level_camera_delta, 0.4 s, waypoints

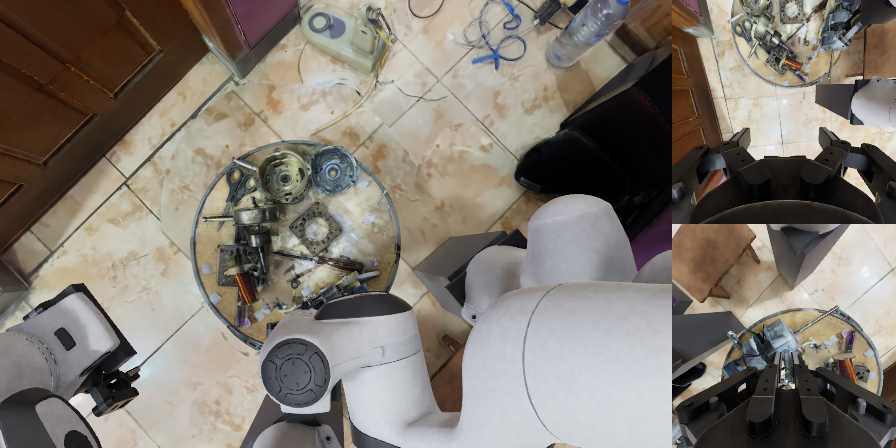R -40 849 -117, 0 100 1, -100 0 -1, 12. L -285 661 -116, 3 100 -1, 63 -2 -78, 85. Camera 982, 0 100 5, 100 0 0

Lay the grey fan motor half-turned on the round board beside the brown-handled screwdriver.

R501500500499501499527
